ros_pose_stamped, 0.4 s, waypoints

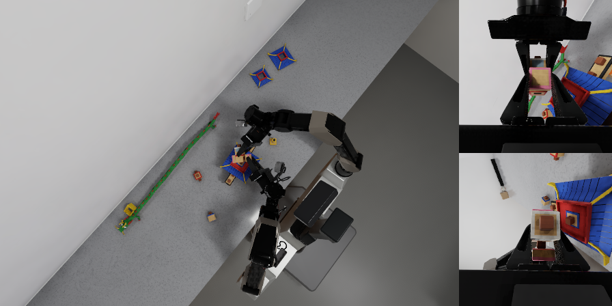R 385 -26 203, 3 88 -48, -21 -46 -86, 31. L 339 -33 214, 96 -28 -8, -21 -46 -86, 31. Camera 294 142 1303, 11 -12 -99, -75 -67 0
right_pose: {position: {x: 0.3848, y: -0.0260, z: 0.2025}, orientation: {x: -0.854, y: 0.097, z: 0.040, w: 0.509}}
right_gripper: {position: 0.0312}
left_pose: {position: {x: 0.3392, y: -0.0330, z: 0.2145}, orientation: {x: -0.579, y: 0.455, z: -0.628, w: 0.252}}
left_gripper: {position: 0.0310}

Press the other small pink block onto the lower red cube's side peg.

right_pose: {position: {x: 0.3835, y: -0.0258, z: 0.2029}, orientation: {x: -0.854, y: 0.096, z: 0.042, w: 0.510}}
right_gripper: {position: 0.0210}
left_pose: {position: {x: 0.3394, y: -0.0299, z: 0.2117}, orientation: {x: -0.583, y: 0.450, z: -0.628, w: 0.253}}
left_gripper: {position: 0.0000}
